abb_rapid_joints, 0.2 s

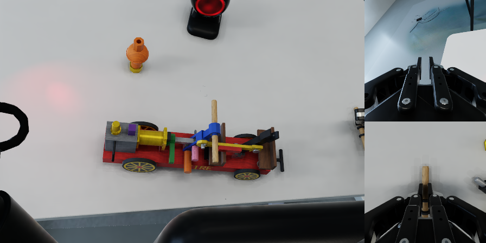R joints 76 -40 -49 61 133 -20 -5, 390 -429 23, 26 0 -97, -2 -100 0, 10. L joints -136 43 100 -125 -126 -38 -43, 375 494 302, 75 51 -42, 32 -83 -45, 15. Camera 3 197 883, 41 -18 -89, -9 -98 16
T_ROB_R: MoveAbsJ [75.6,-40.2,-49.1,61.2,132.6,-19.8,-5.1], vmax, fine, tool0;
T_ROB_R: g_MoveTo 10.2;
T_ROB_L: MoveAbsJ [-136.0,43.2,100.3,-124.9,-126.0,-38.2,-43.2], vmax, fine, tool0;
T_ROB_L: g_MoveTo 15.1;

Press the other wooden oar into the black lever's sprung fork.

T_ROB_R: MoveAbsJ [79.2,-44.1,-47.1,65.6,130.3,-22.5,-2.6], vmax, fine, tool0;
T_ROB_R: g_MoveTo 0.0;
T_ROB_L: g_MoveTo 15.3;
